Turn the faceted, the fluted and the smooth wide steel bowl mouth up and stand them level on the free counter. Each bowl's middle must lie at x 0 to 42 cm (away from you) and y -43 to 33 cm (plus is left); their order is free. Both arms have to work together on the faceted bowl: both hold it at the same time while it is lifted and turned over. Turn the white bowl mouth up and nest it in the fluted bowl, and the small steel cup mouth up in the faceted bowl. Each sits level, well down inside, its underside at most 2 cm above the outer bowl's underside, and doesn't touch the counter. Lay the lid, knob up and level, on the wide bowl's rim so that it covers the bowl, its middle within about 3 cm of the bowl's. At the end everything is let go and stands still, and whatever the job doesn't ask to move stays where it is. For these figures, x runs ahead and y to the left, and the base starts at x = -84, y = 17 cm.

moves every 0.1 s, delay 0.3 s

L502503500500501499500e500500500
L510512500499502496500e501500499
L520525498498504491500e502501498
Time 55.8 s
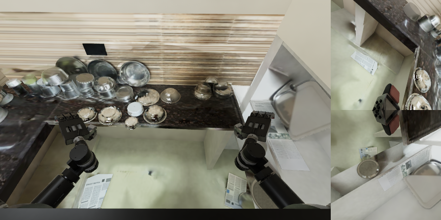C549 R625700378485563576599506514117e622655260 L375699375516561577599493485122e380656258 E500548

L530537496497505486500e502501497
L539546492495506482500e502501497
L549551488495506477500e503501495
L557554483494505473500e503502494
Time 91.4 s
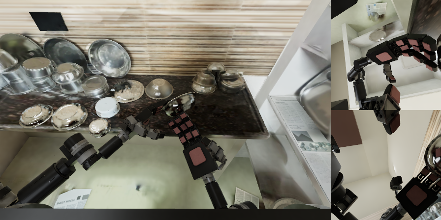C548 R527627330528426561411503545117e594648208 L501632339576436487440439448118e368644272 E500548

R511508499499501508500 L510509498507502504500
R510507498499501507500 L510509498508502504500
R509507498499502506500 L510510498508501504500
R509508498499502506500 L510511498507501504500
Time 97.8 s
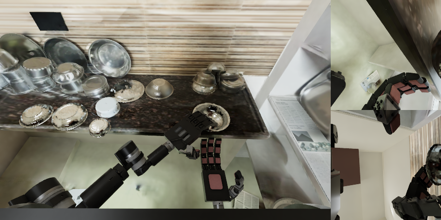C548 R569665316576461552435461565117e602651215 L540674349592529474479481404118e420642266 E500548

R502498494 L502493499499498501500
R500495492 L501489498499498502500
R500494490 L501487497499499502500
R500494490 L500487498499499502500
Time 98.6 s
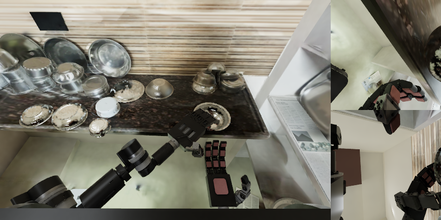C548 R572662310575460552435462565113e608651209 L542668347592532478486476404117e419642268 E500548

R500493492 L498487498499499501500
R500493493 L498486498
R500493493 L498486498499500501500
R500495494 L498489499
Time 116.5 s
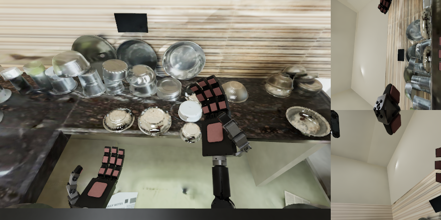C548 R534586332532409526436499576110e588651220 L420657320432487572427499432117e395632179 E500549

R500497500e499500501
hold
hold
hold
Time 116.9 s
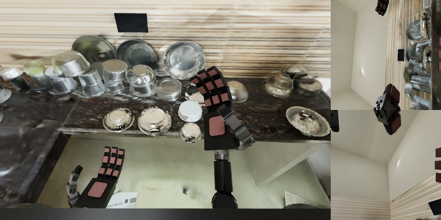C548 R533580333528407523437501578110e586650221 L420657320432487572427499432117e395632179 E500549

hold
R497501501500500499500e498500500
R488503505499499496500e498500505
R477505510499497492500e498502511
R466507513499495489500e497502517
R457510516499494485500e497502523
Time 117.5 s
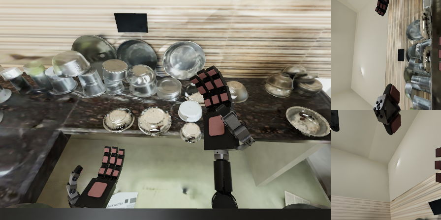C548 R532580333526406523437502578110e585650222 L420657320432487572427499432117e395632179 E500549

R448513516500493482500e496502528
R441516516501492480500e495501532
R436520515502490477500e494499536
R434524513504489474500e494497539
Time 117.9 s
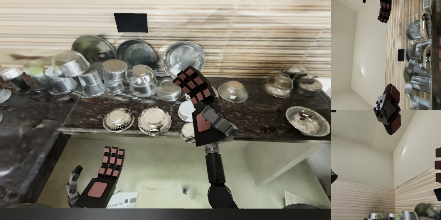C548 R515585340504404526433517573110e584651230 L420657320432487572427499432117e395632179 E500549

R434528511505489473500e494495542
R435531509507489471500e493492544
R439534505509488470500e493490544
R446537503510487469500e493487545
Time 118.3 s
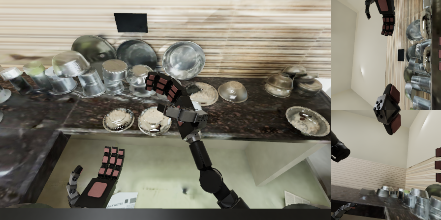C548 R487595346464409520434540564110e582650245 L420657320432487572427499432117e395632179 E500548

R454539502512487469500e493484545
R463539502514487470500e494482544
R472539503515486470500e494479543
R482537505515486470500e493477541
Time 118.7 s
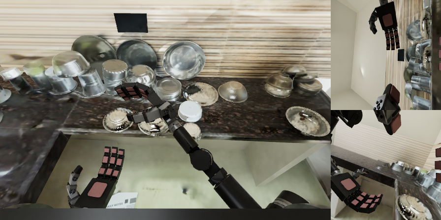C548 R462612348424435498447561560110e579645264 L420657320432487572427499432117e395632179 E500548

R490534506515486472500e493475538
R498531508516487474500e494475535
R503525509516487476500e494474531
R508521511515487478500e494474529
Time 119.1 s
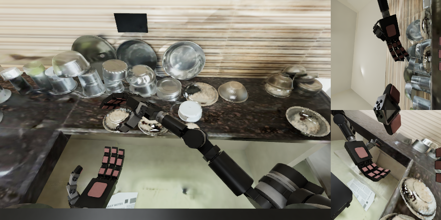C548 R451630349407480470464567565110e577636282 L420657320432487572427499432117e395632179 E500548

R511516512513487480500e495475525
R514512513512488482500e495476522
R514507512511490486500e497479518
R513505511509492488500e498483514
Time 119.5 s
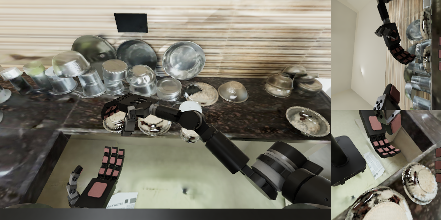C548 R453642352415522452474562574110e574625294 L420657320432487572427499432117e395632179 E500548

R511504509507493490500e497485511
R507502506505495493500e498489508
R504500503503497496500e499494504
R502500502e500499501
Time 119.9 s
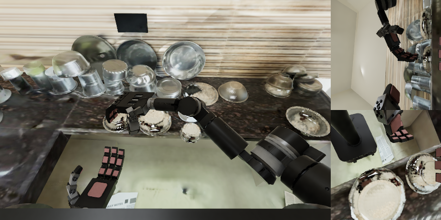C548 R459645357430547446476556579110e573617302 L420657320432487572427499432117e395632179 E500548

hold
hold
hold
hold
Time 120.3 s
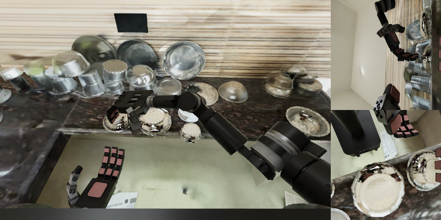C548 R461646359435553445475554581110e572614304 L420657320432487572427499432117e395632179 E500548

R499502500500501501506 L499501506
R499504501500501501506 L497501512
R500506501 L496501514
R500505501 L497501512
R499508500 L498501512
R499512500 L497501513
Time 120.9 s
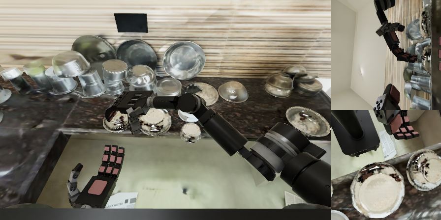C548 R461647359434552446475554581116e572615303 L419658323432487572427499432118e395634181 E500548

R500511500 L497500510
R500508500e494503493 L499500506
R500507500e494503493 L500501504
R499505498
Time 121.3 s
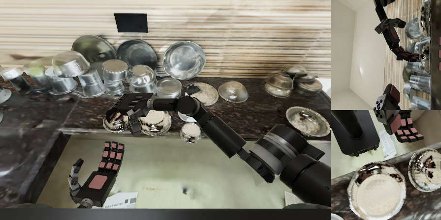C548 R461650359434552446475553581116e571616302 L418658328432487572427499431118e396636184 E500548

R500505499
R500506500
R500506500
R501504498
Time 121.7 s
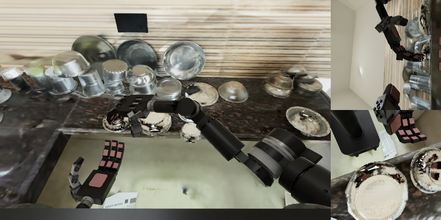C548 R461653359434552446475553581116e570617300 L418658330432487572427499431118e397637186 E500548

R501503496
R503503492 L500500501
R504502488
R503502490 L500500501
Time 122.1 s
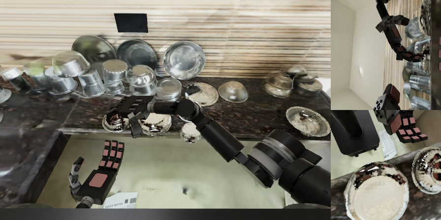C548 R460654359434552446475553581116e570618299 L418658330432487572427499431118e397637186 E500548

R503502489 L500499501
R504502487 L500499502
R504502488 L500499502
R503501488 L500498502
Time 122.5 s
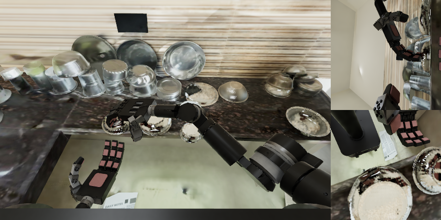C548 R461654354434552446475553581116e573621297 L418658330432487572427499431118e397637186 E500548

R503501487 L500498503
R503502488 L500498503
R503502488 L500497503
R502501486 L500496503
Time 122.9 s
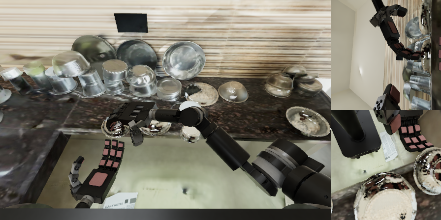C548 R463654349434552445475554581116e575625295 L418657331432487572427499431118e398637186 E500548

R502501486 L500496503
R502501487 L500494503
R501502488 L500492504
R500502490 L501489504
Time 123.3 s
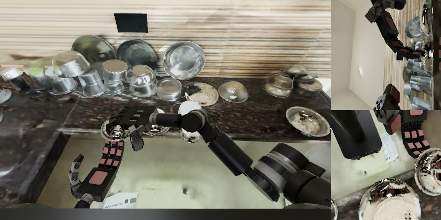C548 R463654343434552445475554581116e577629293 L418656332432487572427499431118e399637187 E500548

R500501492 L501487503
R500501496 L500492502
R500501494 L501494503
R500501490 L502492504
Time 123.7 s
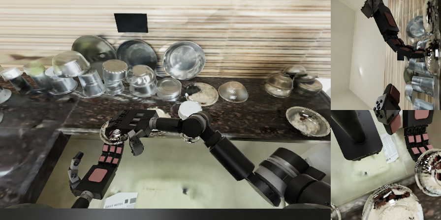C548 R464654339434552446475553581116e578631290 L418652333432487572427499432118e403636187 E500548

R500501489e505503500 L502491507
R500501490e506502502 L502492510
R501502495 L501495507
R500501497 L500496504
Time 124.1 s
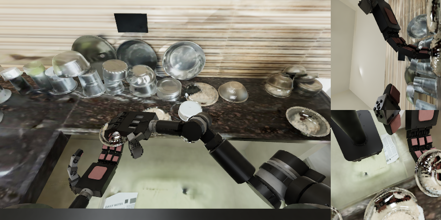C548 R463654335434552445475554581116e578632289 L419649335432487572427499432118e407636187 E500548

R500501497 L500495504
R500501497 L500494504
R500501498 L500495503
Re504498506 L500495502
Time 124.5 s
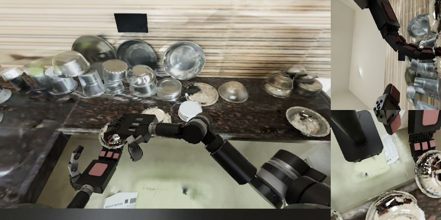C548 R463654333434552446475553581116e580633289 L419647337432487572427499432118e410636189 E500548

R500501499e504498506 L500496501
R502502500503498498500 L500495501
R502503501506497497500 L500494501
R501501500504499498500 L500494500
